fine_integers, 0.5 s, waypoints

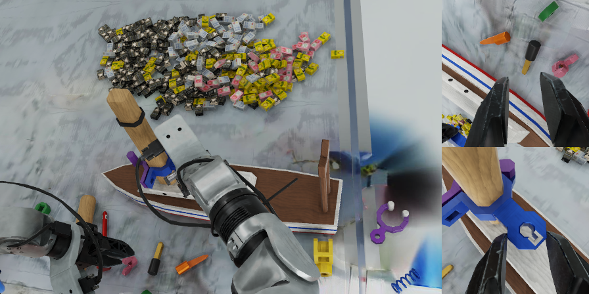R 366 42 103, 54 46 -70, 65 -76 0, 30. L 216 133 79, 15 -44 -89, -20 86 -46, 23. Camera 0 -198 717, 53 25 -81, 14 -97 -21
36616,4227,10272,-25132,-9186,-10433,2999,21552,13276,7918,-3568,29377,-7152,2328

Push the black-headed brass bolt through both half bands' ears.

36607,4225,10266,-25125,-9191,-10423,0,21941,10806,4802,430,29678,134,2340
